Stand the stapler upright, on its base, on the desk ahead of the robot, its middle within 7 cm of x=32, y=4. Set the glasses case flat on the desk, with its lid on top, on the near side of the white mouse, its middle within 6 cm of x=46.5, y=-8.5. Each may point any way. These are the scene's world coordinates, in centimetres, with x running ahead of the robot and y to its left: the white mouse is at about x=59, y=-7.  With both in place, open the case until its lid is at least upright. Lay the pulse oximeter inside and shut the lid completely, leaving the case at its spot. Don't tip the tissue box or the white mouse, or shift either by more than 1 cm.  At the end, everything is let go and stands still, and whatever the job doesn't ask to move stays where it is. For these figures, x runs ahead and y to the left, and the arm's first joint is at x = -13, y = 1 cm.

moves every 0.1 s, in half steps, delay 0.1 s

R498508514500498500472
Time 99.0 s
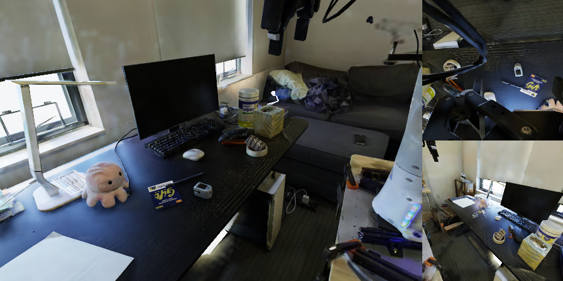C527 R533513364502597525431519431087e649462327

R496516528498496500472
R493538568496488499475
R489558605494482499486
R489576638494478497500
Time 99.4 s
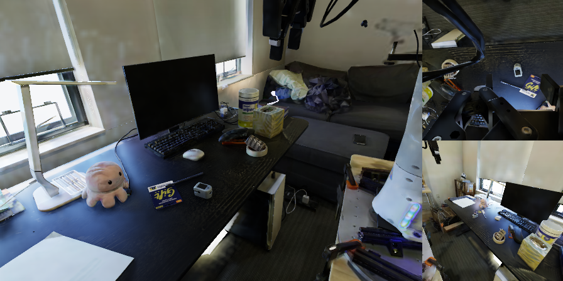C527 R532516370501597523433518428058e648461328

R489586652494476497500
R486590657494474497500
R486590656494472497500
R486590656492472497500
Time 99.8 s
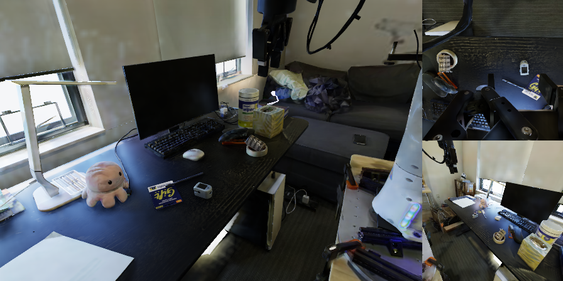C527 R530529393499598519442515420059e641456334

R485590653493472495500
R484588655495472495500
R482588655495472495500
R480588657494472497500
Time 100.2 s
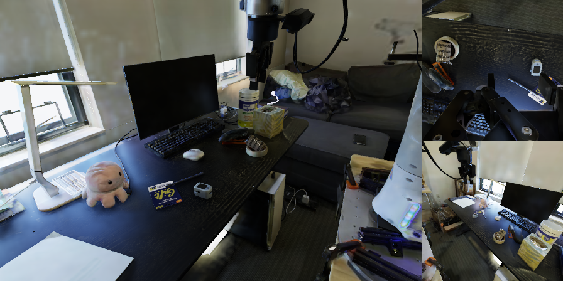C527 R529542415499599515453512413059e630450344

R478584658494472497500
R478582660495472495500
R475582664495472495500
R473584666495472495500
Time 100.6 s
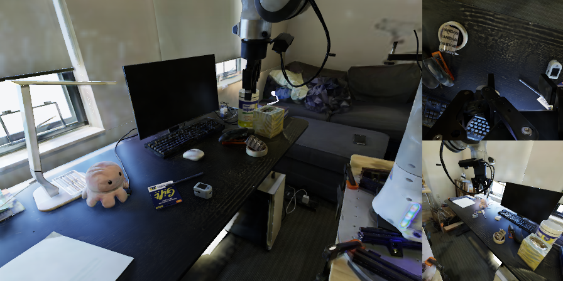C527 R527555437498599510465509407059e615448358

R473584666493472495500
R471586666492472497500
R467586665490472499500
R467588665492472499500
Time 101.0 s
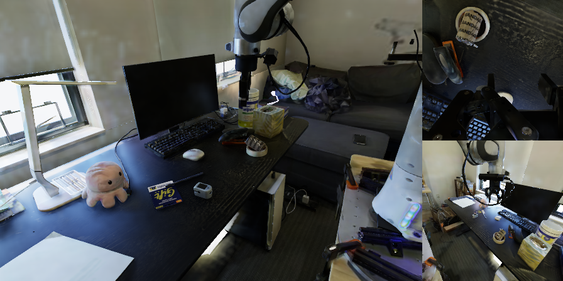C527 R526568459500600506478506403059e599451375

R467588667492472499500
R465594663492472499500
R466602659490472499500
R468612641492480501500
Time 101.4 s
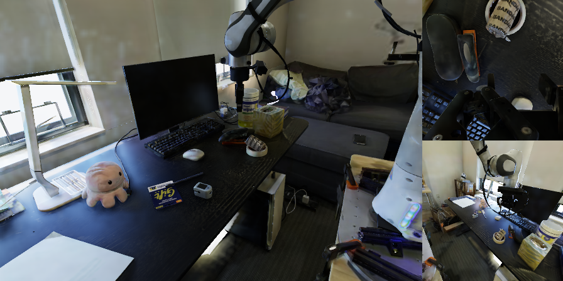C527 R524582482500600503491503400059e586462393

R468618627492486501500
R471610599494492501500
R472598579496496501500
R475570555
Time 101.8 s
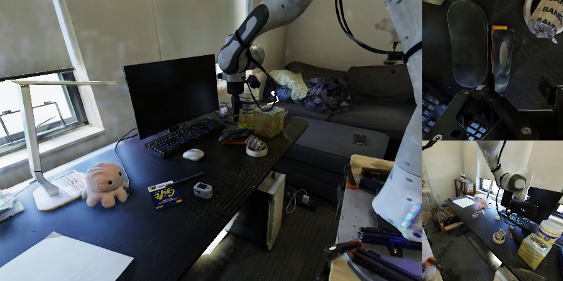C527 R522600498502600501496501400059e577476407

R477544539
R481518526497498506500
R484500516499498506500
R489492509497498506500
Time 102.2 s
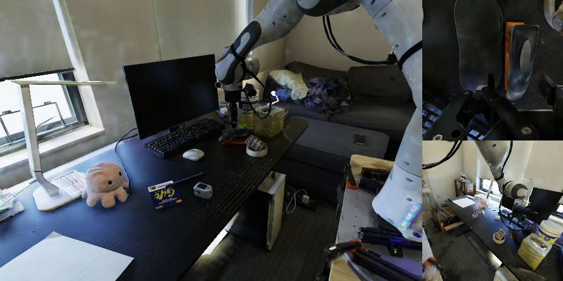C527 R520606502502600501496501400059e574483412

R491490505
R494492501
R494494499
R498496498
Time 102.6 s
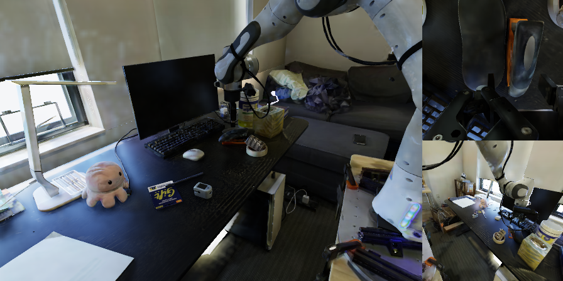C527 R519606503501600501497501400059e574483413

hold
hold
hold
hold
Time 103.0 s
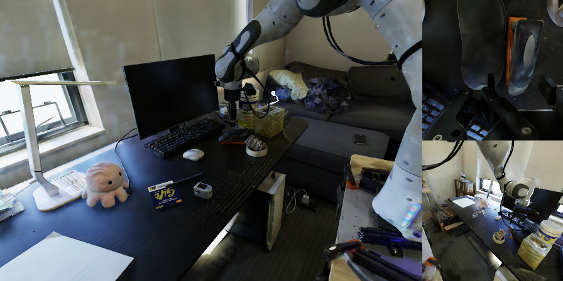C527 R519605503500600499497499400059e575483413

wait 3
R509504491
R519506480
R526528473
R530544470
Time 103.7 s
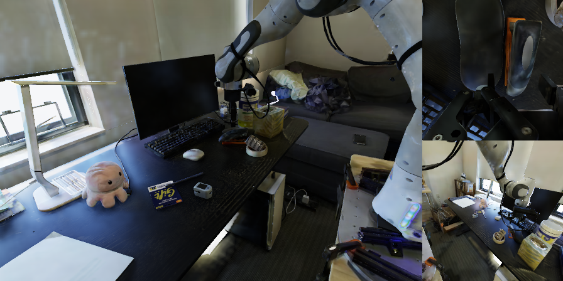C527 R520607502501600498497498400059e575484413

R523550477
R514552486
R505544493506502503500
R502538498506502503500
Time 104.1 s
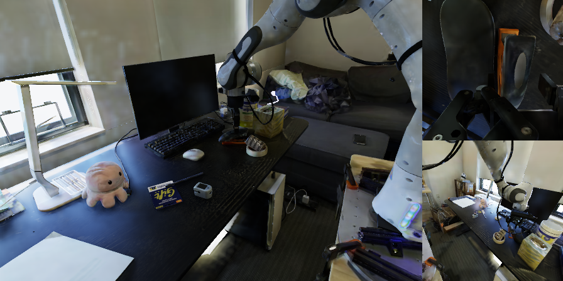C527 R523614498501600497497497400059e575485414

R500524500506502503500
R500512502506502503500
R499504504506502503500
R498500504506502503500
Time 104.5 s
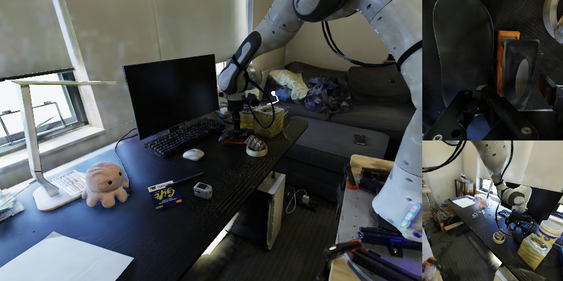C527 R523617498502600497497497400059e574486415

R498500504506502503500
hold
R502502496
R503500494
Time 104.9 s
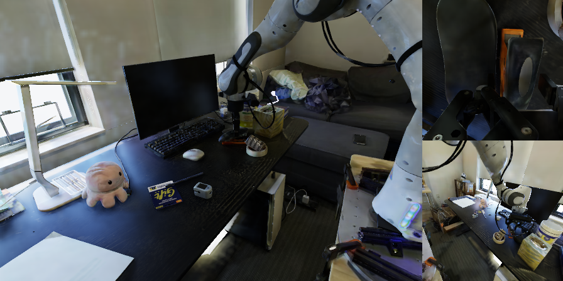C527 R523617499500600499497499400059e574486415

R502498496
R501494496
R500494498
R500494498
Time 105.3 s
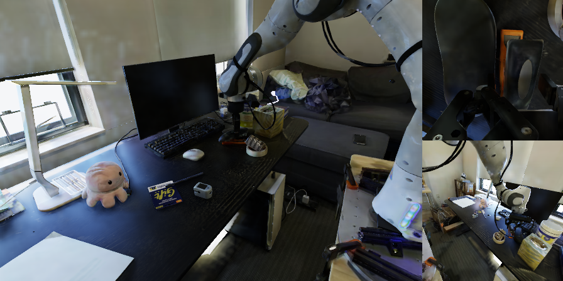C527 R523618499500600500496500400059e574486415

R502494498
R502496496
R502496496
hold
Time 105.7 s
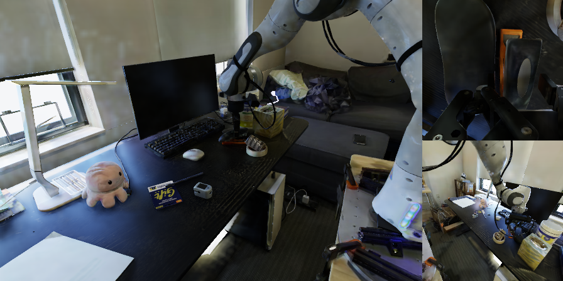C527 R523617499500600500496500400059e574485414

hold
hold
hold
hold
R500502502500498500460
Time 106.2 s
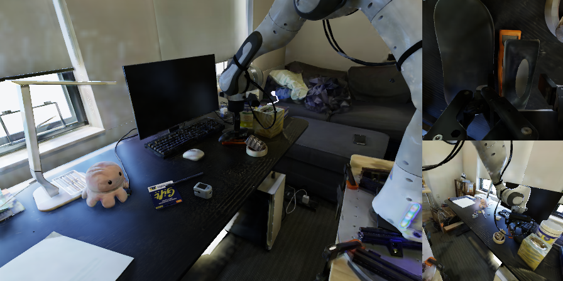C527 R523617498500600500496500400059e574485414

R500502502500498500460
R500502502500498500460
R500502502500498500460
R500502502500498500464
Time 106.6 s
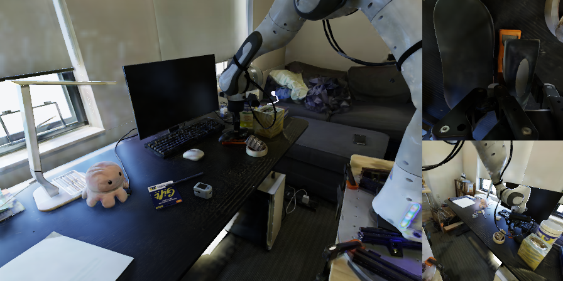C527 R523617498500600500496500400032e574485414

R500502502500498500468
R500500502500498500468
R500500502500498500468
hold
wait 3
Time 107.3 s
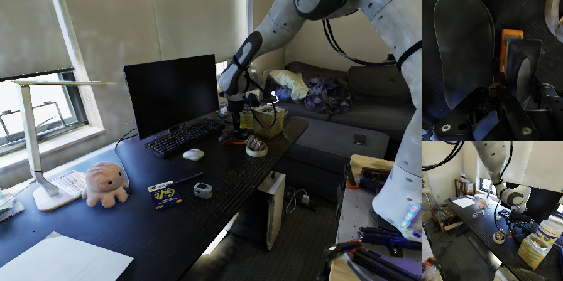C527 R523617498500600500496500400032e574485414

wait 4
R496486499
R490470497
R485426492
R479382489
R483356478
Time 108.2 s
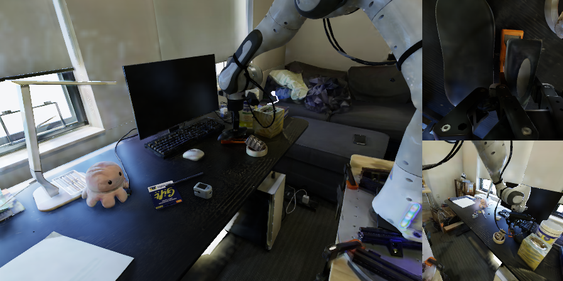C527 R521612498499600500498500400032e575482412

R488348468
R495382447499528496490
R501422428499552496490
R508466404499572496490
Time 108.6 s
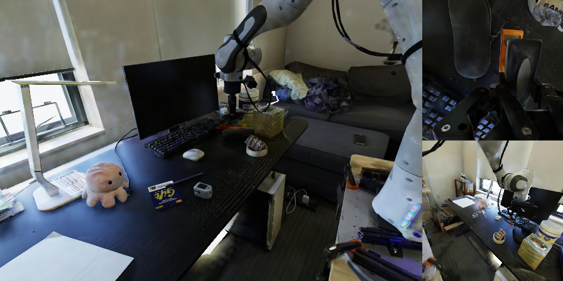C527 R517592495498600500490500401032e578474406

R512492391499582494490
R513504385501588496490
R510504386502590498490
R510502386504592501490
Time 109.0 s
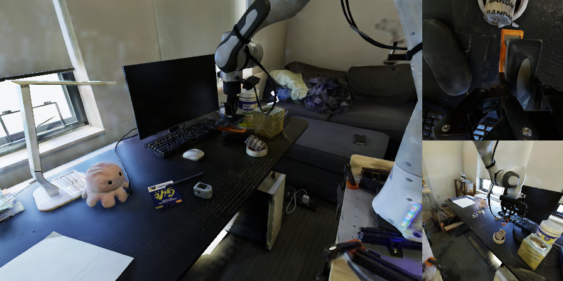C527 R518594480501600498452499413031e579468398

R510498386504594502490
R510496386504594502490
R508496386504594502490
R506496388503594504490
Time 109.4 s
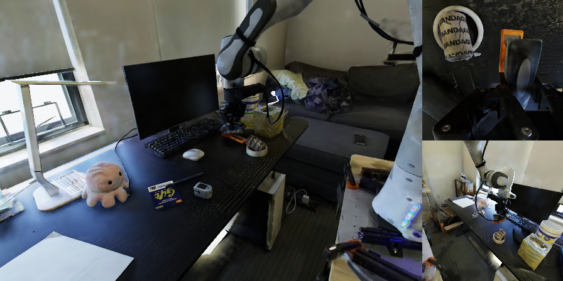C527 R518596464502600499419501442031e579463390

R506498390503594504490
R506498390503594504490
R506498390501596504490
R506496392501596504490
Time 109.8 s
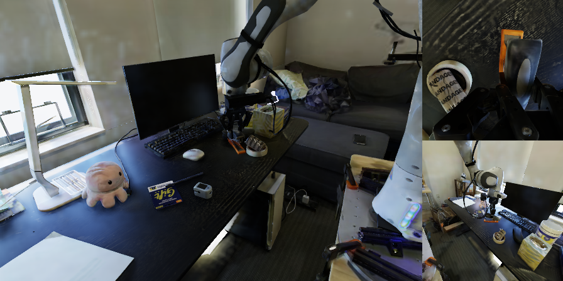C527 R518598448502600499401502483031e581459383

R506496392503594504490
R505496394503594504490
R505496394503594504490
R505502400503594504490
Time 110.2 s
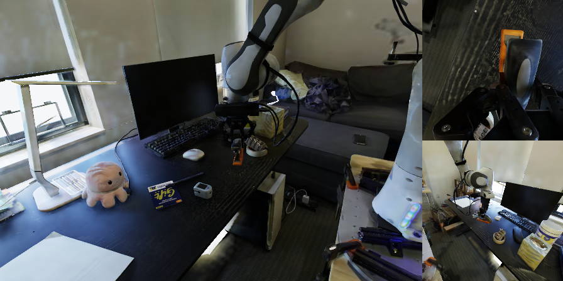C527 R518601432502600499404502528031e583456377

R506508408503594504490
R506526422503572504490
R504542434502548502490
R504542456502530502490
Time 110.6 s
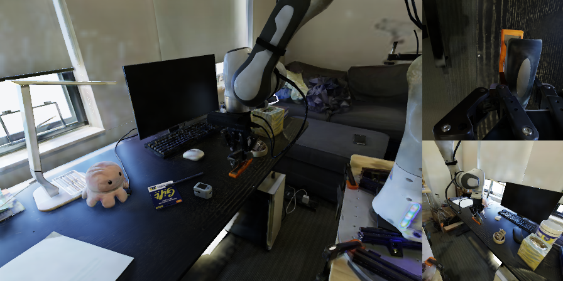C527 R519605419502600499420502560031e583455373

R499538474501520504490
R493526489501514504490
R492514497501512504490
R490504501500510502490
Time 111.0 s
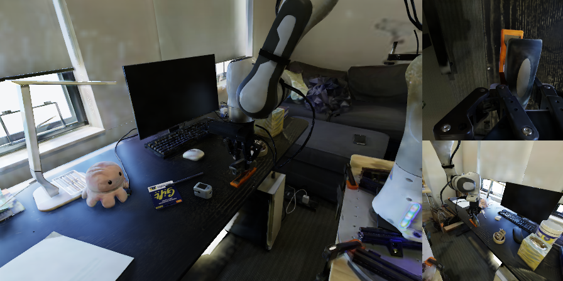C527 R520609415501600500423501563031e581456373

R488500500499510504490
R488498500499510504490
R488498500499508504490
R490500501502506502490
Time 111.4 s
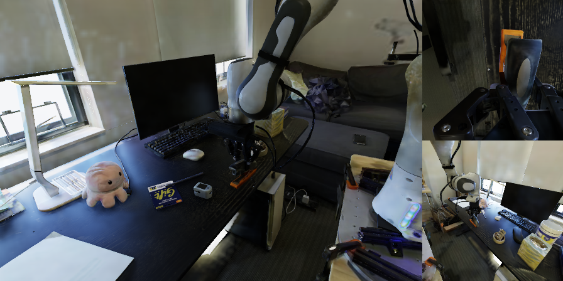C527 R519610415501600499424501565031e581456373

R492500499
R494500501
hold
R501502506
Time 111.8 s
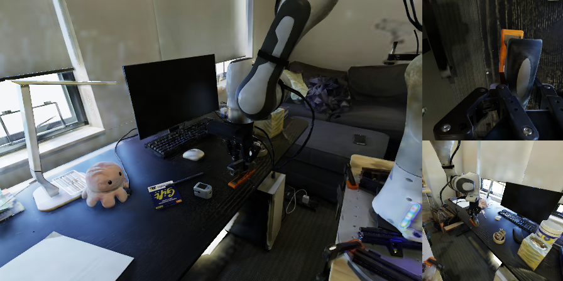C527 R518609414500600500425500566031e581456373

R501502506
hold
hold
hold
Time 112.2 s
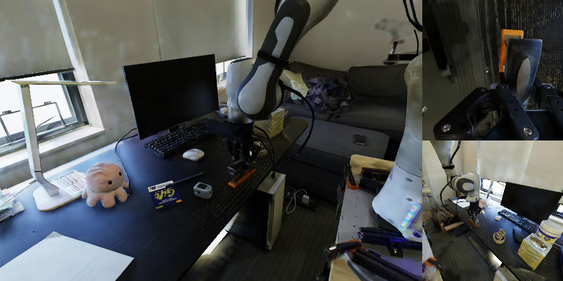C527 R519610415500600500426500567031e580457373

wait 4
R500510500
R500522500
R500534500
R500542498
R498540498
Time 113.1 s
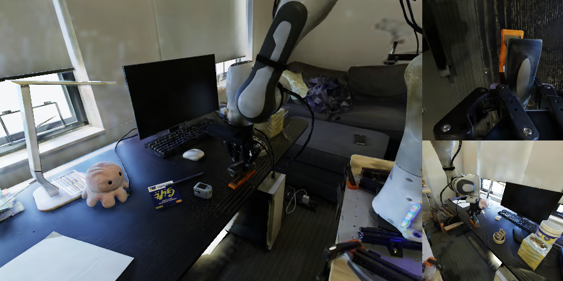C527 R519613415500600501426500567031e578458373

R496534498
R496522499
R498512502
R498504502
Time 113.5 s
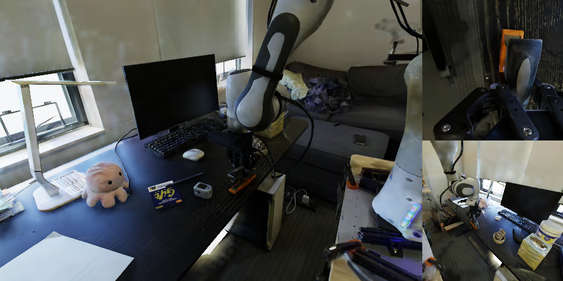C527 R519617415501600501426500567031e574460374

hold
hold
hold
hold
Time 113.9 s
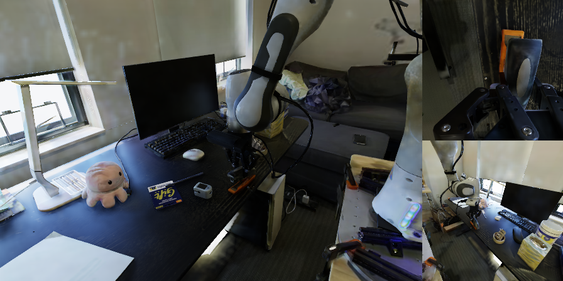C527 R518617415500600501426500567031e574460374

hold
hold
hold
hold
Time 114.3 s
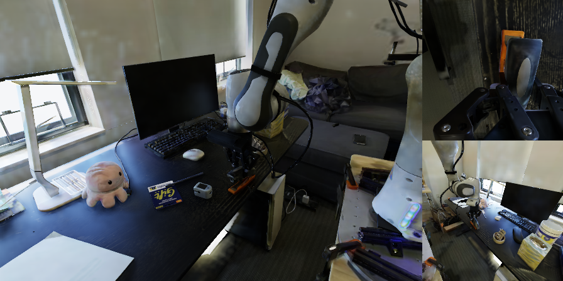C527 R518617415500600500425500566031e574460375

R502502498500500500540
R502502498500500500540
R502484498500500500540
R502466498498500500540
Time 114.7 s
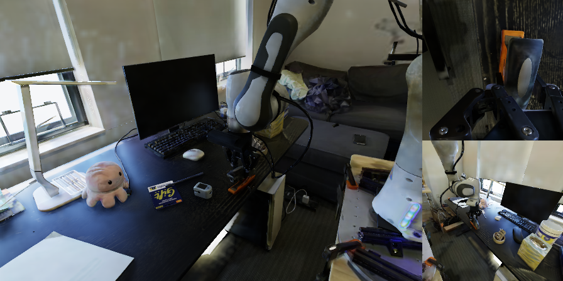C527 R518617415500600500425500566050e575460375

R503434506500500500538
R504402515498502500528
R512404546500514498518
R517414573500528498509
